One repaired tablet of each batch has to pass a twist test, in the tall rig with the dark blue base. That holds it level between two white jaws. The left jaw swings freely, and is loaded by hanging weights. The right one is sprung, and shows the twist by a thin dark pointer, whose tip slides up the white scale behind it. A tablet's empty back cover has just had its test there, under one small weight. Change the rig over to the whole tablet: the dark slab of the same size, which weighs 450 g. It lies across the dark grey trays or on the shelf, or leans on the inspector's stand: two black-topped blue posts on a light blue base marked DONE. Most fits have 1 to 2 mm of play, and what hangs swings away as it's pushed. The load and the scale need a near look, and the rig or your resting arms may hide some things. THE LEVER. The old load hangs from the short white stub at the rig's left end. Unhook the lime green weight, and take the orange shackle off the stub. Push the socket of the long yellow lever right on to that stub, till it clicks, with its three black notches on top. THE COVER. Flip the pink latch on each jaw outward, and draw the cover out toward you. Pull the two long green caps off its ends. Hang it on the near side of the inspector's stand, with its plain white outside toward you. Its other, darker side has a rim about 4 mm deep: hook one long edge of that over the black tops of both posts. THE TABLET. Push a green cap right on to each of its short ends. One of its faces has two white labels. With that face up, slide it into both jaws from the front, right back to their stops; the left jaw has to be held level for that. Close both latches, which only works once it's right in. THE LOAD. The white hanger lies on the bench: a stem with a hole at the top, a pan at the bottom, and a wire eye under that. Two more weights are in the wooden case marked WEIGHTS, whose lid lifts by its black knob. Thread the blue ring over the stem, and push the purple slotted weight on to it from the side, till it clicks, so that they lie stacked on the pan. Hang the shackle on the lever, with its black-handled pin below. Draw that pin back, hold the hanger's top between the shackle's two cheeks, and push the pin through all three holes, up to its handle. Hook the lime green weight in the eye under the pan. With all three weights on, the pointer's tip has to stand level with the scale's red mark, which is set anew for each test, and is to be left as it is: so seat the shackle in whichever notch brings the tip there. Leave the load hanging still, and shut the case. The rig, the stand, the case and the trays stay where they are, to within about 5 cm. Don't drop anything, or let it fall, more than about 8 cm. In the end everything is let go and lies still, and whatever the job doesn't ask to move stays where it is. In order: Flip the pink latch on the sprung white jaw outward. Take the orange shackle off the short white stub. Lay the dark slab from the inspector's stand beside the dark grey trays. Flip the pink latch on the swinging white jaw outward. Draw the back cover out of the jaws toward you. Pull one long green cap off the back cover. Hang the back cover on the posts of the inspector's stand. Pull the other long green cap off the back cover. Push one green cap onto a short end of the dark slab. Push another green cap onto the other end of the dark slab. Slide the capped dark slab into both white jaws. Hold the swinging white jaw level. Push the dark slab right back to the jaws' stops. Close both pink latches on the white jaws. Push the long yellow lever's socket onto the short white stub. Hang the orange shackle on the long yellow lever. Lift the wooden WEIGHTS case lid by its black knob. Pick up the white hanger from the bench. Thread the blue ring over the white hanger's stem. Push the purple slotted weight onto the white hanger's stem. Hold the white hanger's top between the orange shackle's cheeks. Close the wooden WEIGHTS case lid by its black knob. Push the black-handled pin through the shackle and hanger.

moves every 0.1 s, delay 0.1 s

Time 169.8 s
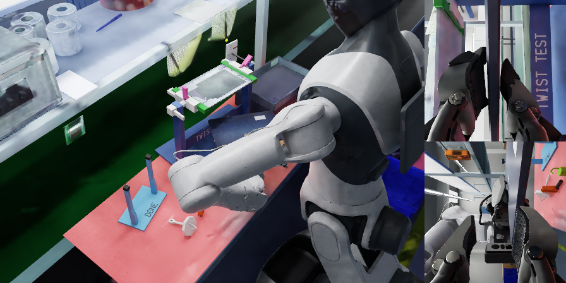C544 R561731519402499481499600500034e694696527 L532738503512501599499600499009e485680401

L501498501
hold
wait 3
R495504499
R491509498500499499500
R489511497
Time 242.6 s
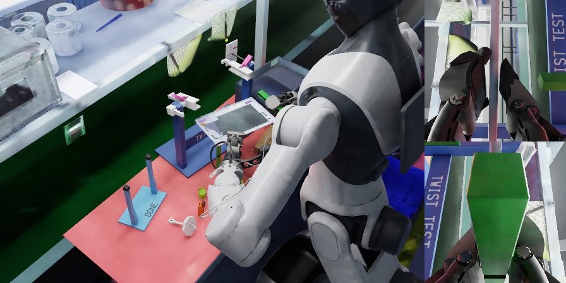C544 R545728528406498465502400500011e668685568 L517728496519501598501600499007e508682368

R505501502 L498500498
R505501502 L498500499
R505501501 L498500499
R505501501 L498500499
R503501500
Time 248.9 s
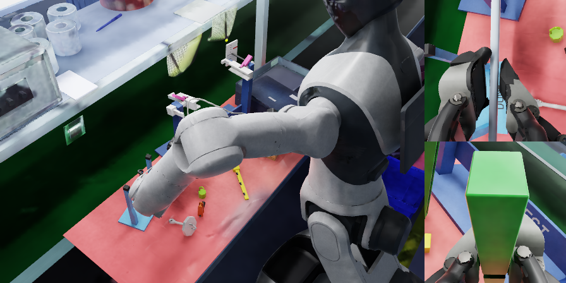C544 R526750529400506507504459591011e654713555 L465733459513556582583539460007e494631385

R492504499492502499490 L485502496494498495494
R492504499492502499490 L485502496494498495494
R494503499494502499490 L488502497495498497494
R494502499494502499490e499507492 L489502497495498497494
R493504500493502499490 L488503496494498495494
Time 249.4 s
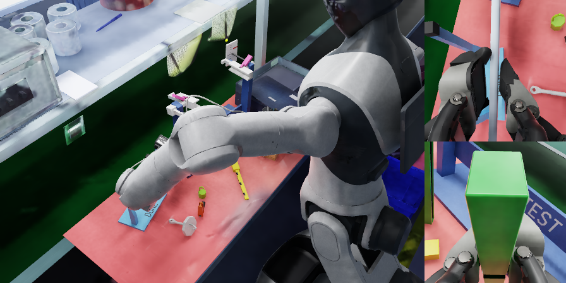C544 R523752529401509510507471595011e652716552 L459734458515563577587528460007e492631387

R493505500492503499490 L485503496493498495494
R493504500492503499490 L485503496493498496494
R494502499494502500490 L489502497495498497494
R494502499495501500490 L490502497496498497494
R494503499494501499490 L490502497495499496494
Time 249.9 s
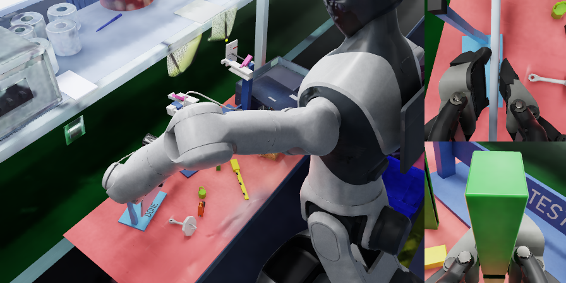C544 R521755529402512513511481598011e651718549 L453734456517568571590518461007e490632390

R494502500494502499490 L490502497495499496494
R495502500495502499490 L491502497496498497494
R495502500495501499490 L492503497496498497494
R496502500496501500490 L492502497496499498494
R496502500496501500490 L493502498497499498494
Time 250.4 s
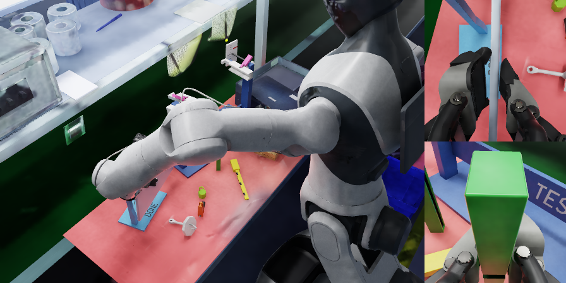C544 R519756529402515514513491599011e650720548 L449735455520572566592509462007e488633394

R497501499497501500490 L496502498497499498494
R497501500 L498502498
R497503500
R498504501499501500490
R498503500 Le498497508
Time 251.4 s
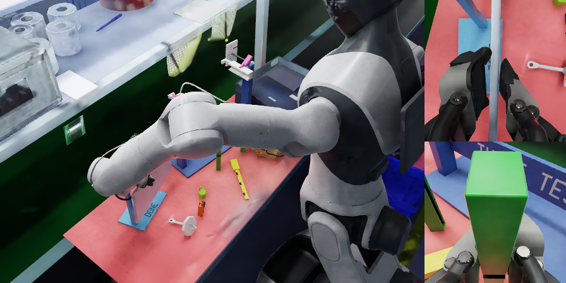C544 R518760529403517515515496599011e649721546 L446736455520575563593506463007e487632399

R498503500
R498502500
R498502500 Le498497508
R498503500499501501490 Le498497509
R498502500e500504494 L501502498
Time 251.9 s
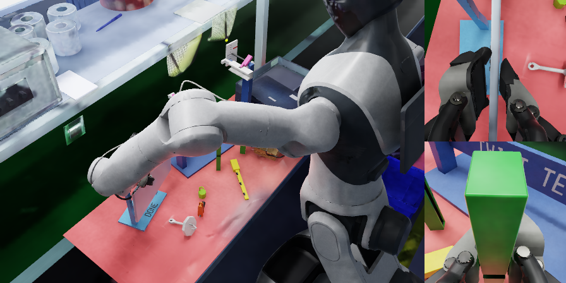C544 R517762529403517515515497599011e648722545 L446735455520574564593506463007e486631400

hold
R498499500
hold
hold
hold
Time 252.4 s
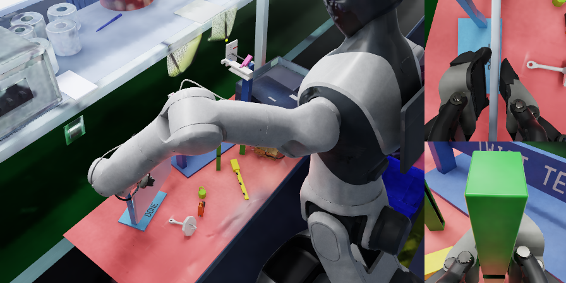C544 R517763529403517516516498599011e648723543 L447736454520574564593506463007e486631401

hold
R500501500
R500503500
R500504500
R500503500
R500503500
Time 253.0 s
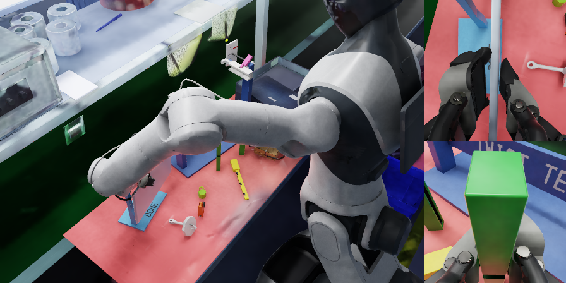C544 R517764529403517516515498599011e648723543 L447736455520574564593506463007e486631401

R500504500
R500505500
R500500500
R500500500500500500490
hold
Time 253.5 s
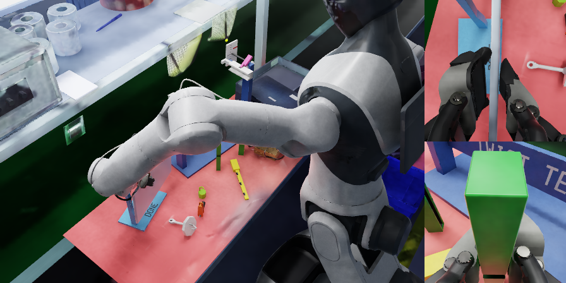C544 R516764529403516516515498599011e647723543 L447736455520574564593506463007e486631401

hold
hold
hold
L494501503501500500508
L489502505
L488503506500501501500
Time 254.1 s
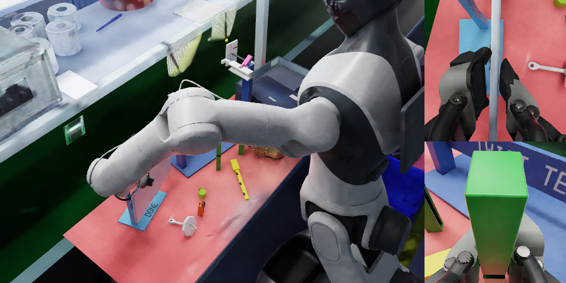C544 R516764529403516516516498599011e647723543 L445736455521574564593506463007e486632402

L488503506
L488503507501501501500
L488503506
L490503504
L489502504
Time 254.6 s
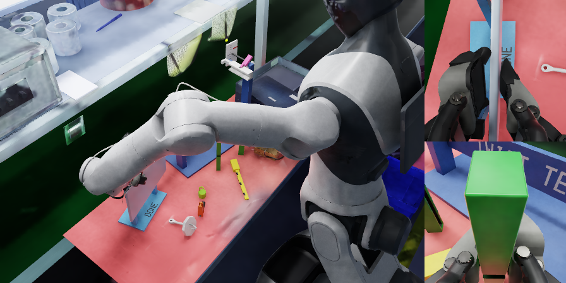C544 R516764529403516516516498599011e647723543 L440737458521573565592507462008e483636405

L492501502500500501508
L495500501
L497503500
L497505500
L498507500e498503508
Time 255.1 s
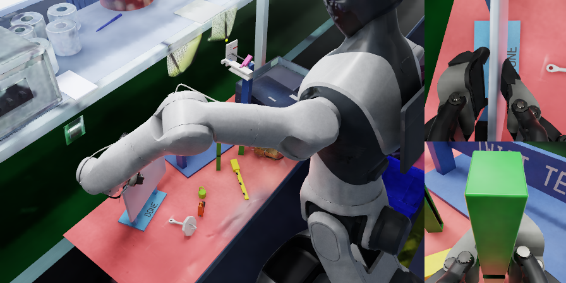C544 R516764529403516516516498599011e647723543 L438739459521573565592507462010e482638408

L498506501e498502509
L498504500
L498502499
L498501499499500501526
L498501499499500501526
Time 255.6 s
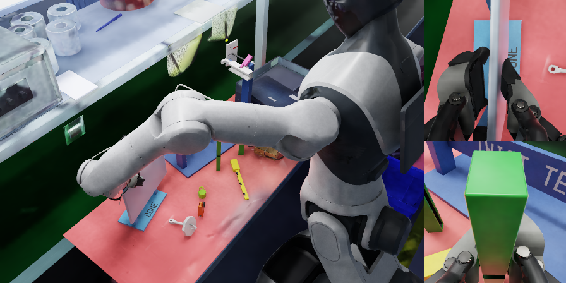C544 R516764529403516516516498599011e647723543 L438741459521573565592508462014e481639410

L499500499500500500517
hold
hold
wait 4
L500486500
L500473500
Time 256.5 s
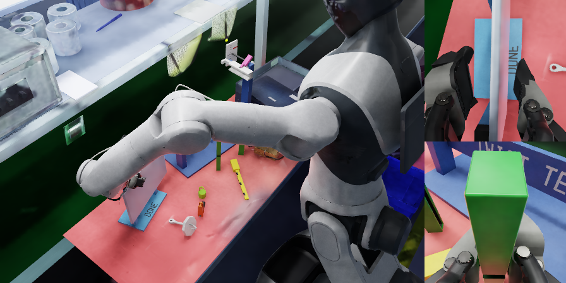C544 R516764529403516516516498599011e647723543 L438741459521573565592508462035e481639410

L498465501
L499465500
L499478501
L499492501
hold
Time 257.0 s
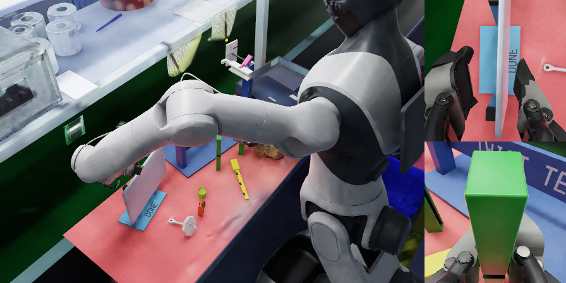C544 R516764529403516516516498599011e647723543 L437727459520573565592508462035e485631406

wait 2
R500500500500500500535 L506500500500499500505
R500500500500500500535 L512500501501498500505
R500499500500500500527 L515499503503498499500
R500499501500500500508 L515500502503498498500
L514500502503497499500
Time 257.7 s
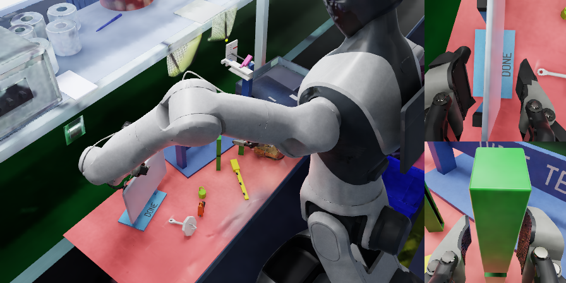C544 R516764529403516515515498599044e647723543 L441727459520572566593508464039e486628404

L514500502503497499500e505492497
R500499500 L515500501503498498500e504493498
L514500501502498499500
L513500502502498499500
L514500502503498499500
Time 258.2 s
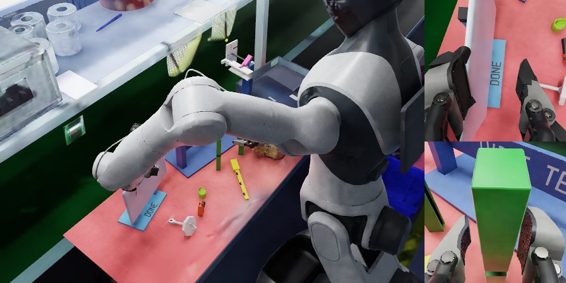C544 R516764529402516515515498599045e648723543 L449728460518569570595507468039e489625402

L515500502503498499500
L515500502503497498500
L514500502503497499500
L515501502502498499500
L515501502502498499500
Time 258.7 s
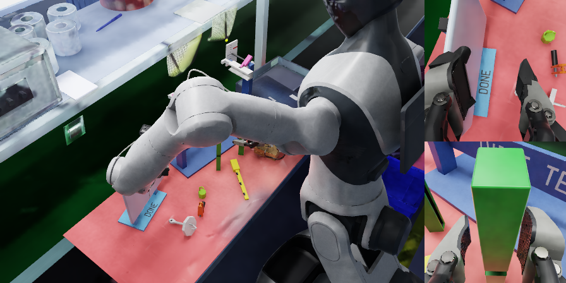C544 R517764529402516515515498599045e648723543 L456728461516565574596507472039e491623399

L513500502503498499500
R504499500 L513501502503497499500
R509498499 L513501504503497499500
R512498498 L515502504503497499500
R513498498 L514502504503497499500e504502489
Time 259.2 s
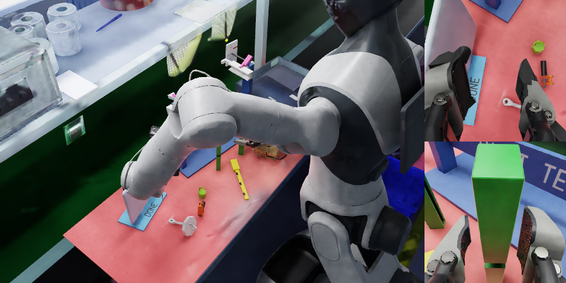C544 R518763529403516516515498599045e649723543 L463729462514562577597507476039e492622397

R513498497 L515502504503497499500e504503489
R513499497 L514501505504497500500
R513499496 L514502505504497499500
R512499497 L513502504503497499500
R511498497499500501500 L512502505503497499500
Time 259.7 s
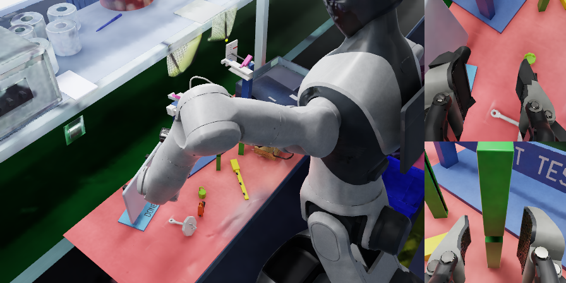C544 R525762528403516516516498599045e654721544 L470730464510557582598508482039e493623392

R510498498 L512503507503497500500
R510498499498501501500 L512505508504497500500
R510497500498502501500 L513504508504497500500
R510497499498502501500 L512505507503497500500
R510497499498501501500 L513505507503497499500
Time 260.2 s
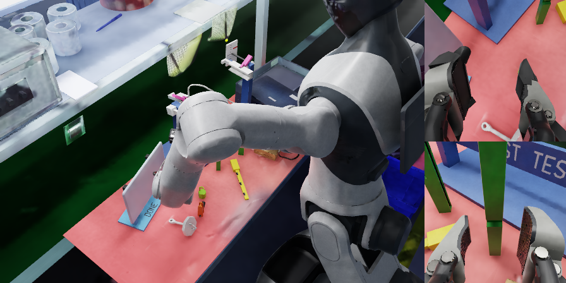C544 R529761527403515517517500599045e658719544 L475732468506552585599510487039e493626390

R510498500498501501500 L513505508504496499500
R509498500498501501500 L511504507504497499500
R507497500497501502500 L510506507503498499500
R506497501496502503500 L509507509503498500500
R505497502496502502500 L511507510503499499500
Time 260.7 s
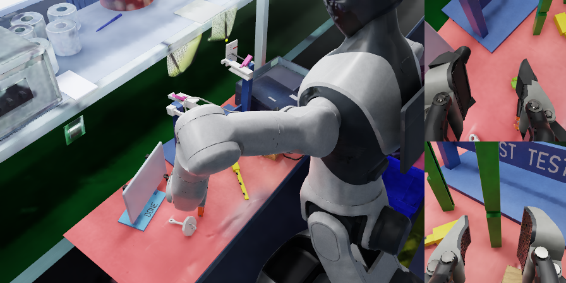C544 R534759527403513518519504598045e662718543 L480734471501548588599510493039e493631387

R505497501496502502500 L510507510503499499500
R505496501496502503500e507501492 L509508510503498499500
R506497500496502502500e508501491 L510508510503498499500
R505496501496503503500 L510507510503499499500
R504496500496502503500 L508506509503499499500
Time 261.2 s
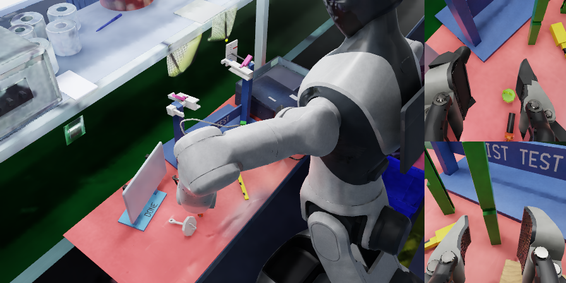C544 R537758528403510522523512597045e665718540 L486738476499543590599510496039e493641381

R504497500496502502494 L506507508503499500500
R504496500496502502494 L506509509503499499500
R505496501496502503500 L506509509
R505497501496502503500 L505508509502499499500
R505497501496502502500 L505508510503499499500
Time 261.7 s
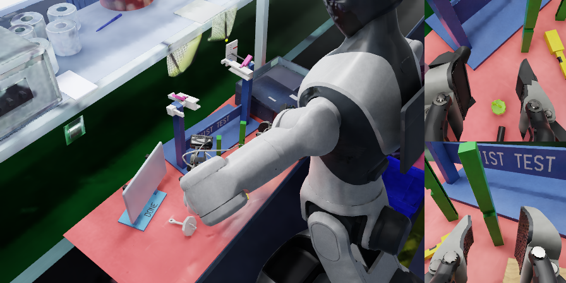C544 R539756529403508525526519595039e667718539 L490742480499540592600508497039e495653375

R505496501496502502500 L504508510503499499500
R505496501496503503500 L503506511503499499500
R505497501496502503500 L502505510503499500500
R505497500496502503500 L504507509503499499500
R505497501496502502500 L505509509
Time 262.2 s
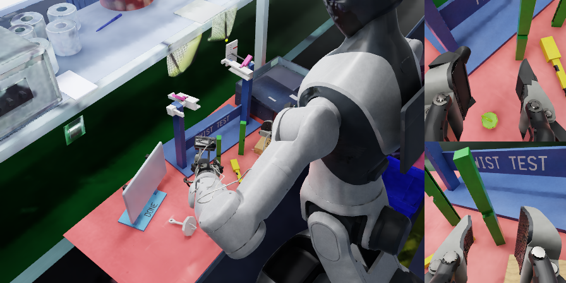C544 R542754530404505529529527592039e670717537 L493747485500536593600507497039e505672367

R505497501496502502500 L504509510502500499500
R505496501496502503500 L504509510503500499500
R505496501496503503500 L504509510
R505496501496503503500 L506510510502500498500
R505496501496502503500 L506509510503501498500
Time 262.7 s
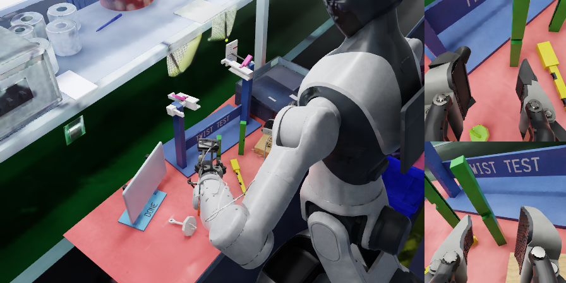C544 R545753530406503533532534588039e671717535 L496752490501533594600505497039e511684368

R504497500496502502500 L504508509
R504497501496502502500 L504508509502500499500
R505496502496502503500 L505509509
R505496502496502503500 L505510510502500499500
R506498502496502502500 L506509510503500499500
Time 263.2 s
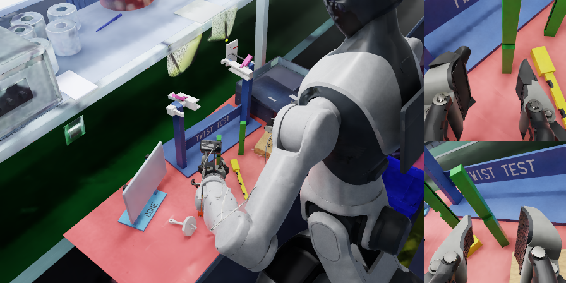C544 R547751531407501536533541585039e673717534 L499757494502530595600503496039e514692370

R506497501496502503500 L506509510
R506497501496503503500 L506509510502500498500
R506497502496503502500 L505509510
R504497501496502502500 L505509509502500499500
R507496503494503504500 L503504505
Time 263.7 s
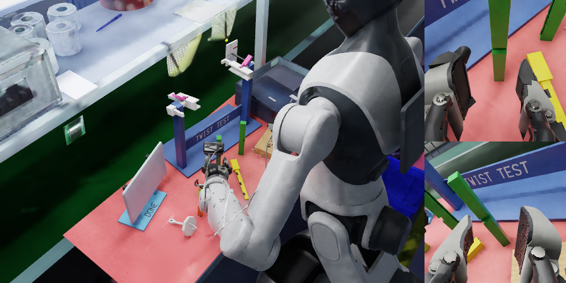C544 R550750532408500540535548580039e675716532 L502761499503527596600502496039e516699374

R512496505492504505500 L501501502
R514496505491504505500
R511497504493503504500
R511498504493504504500e508497491
R513498505492504505500e509496491
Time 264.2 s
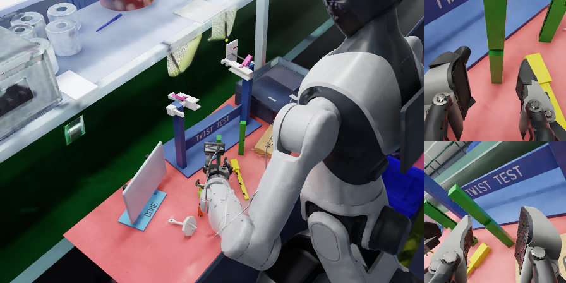C544 R555748534411498545535561571039e678714530 L502762499503526597600501496039e517701375

R514498505491504505500
R513498505492504505500
R513498506493504505500
R513499506493504505500
R514499506492504505500
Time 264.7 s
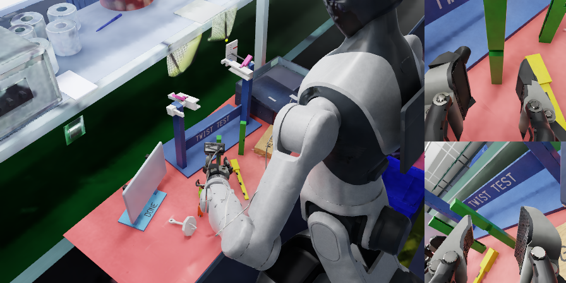C544 R562747537415497552533573559039e682712528 L502762500503526597600501496039e517701375

R513499506492503504500
R513499507492503505500
R513499508492504506500
R514500507492504505500
R512500506493504504500
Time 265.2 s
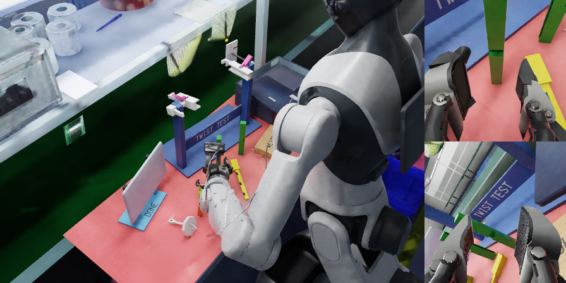C544 R569746540418497558529584546039e685709527 L502762500503526597600501496039e517701375

R511500507493504505500e506496494
R511501509493504506500
R513502510492505506500
R510502508493504505500
R509502508494504505500
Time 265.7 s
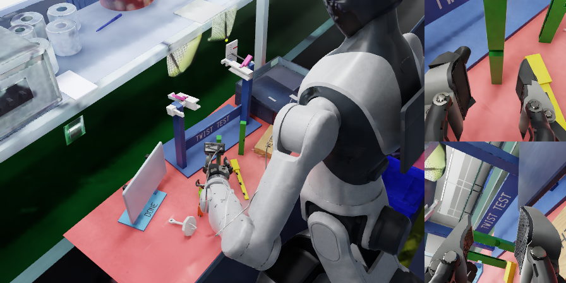C544 R574747544423497563523592532039e687707526 L502762500503526597600501496039e517701375

R510501509493504506500
R510502509493504505500
R509502509494504505500
R508502508494504505500
R508502507495503504500
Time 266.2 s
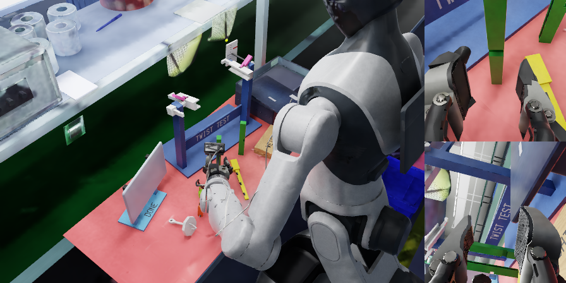C544 R579747548427497568516596521039e688706526 L502762500503526597600501496039e517701375

R507502507496503504500
R507502507496503503500
R506502506496503503500
R505501505496502503500e503498494
R504501504497502502500e503499494
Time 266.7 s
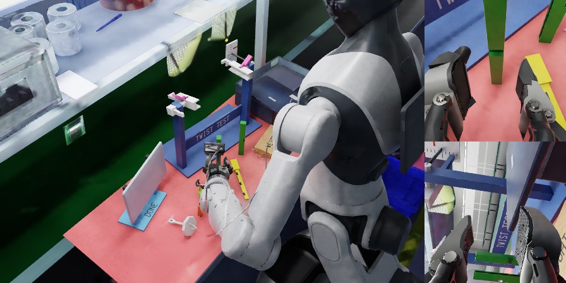C544 R582748551430498572510599513039e688706526 L502762500503526597600501496039e517701375

R505501503497502502500
R504500503497502503500
R504500504497502503500
R504501504498502502500
R503501504498502502500
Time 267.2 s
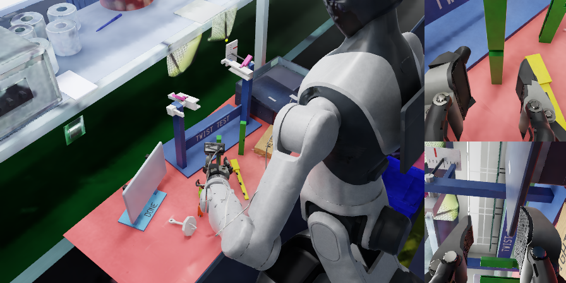C544 R584748553432499574506600508039e689705525 L502762500503526597600501496039e517701375

R503501504497502502500
R504501503498501502500
R504500503498501502500
R504501504498502502500
R504501504498502502500
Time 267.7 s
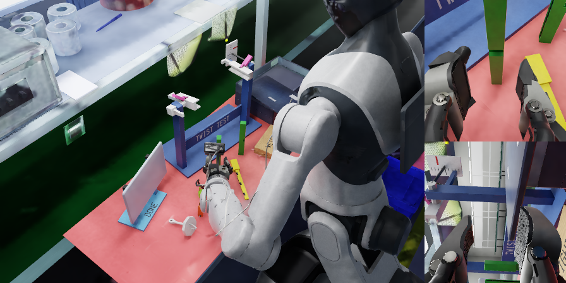C544 R585749554434499575503600504039e690704525 L502762500503526597600501496039e517701375

R504501504497502502500
R504501503497502502500
R502500502
R501501502
hold
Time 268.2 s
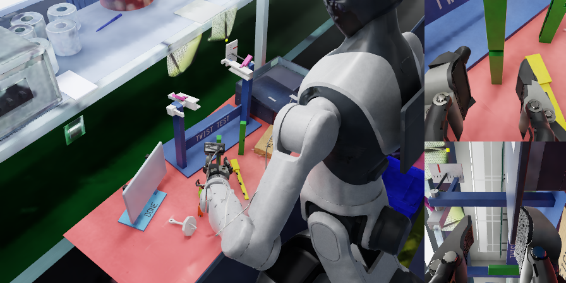C544 R587749555436500577500600500039e690704525 L502762500503526597600501496039e517701375

Re502500495
Re502500495
hold
hold
hold
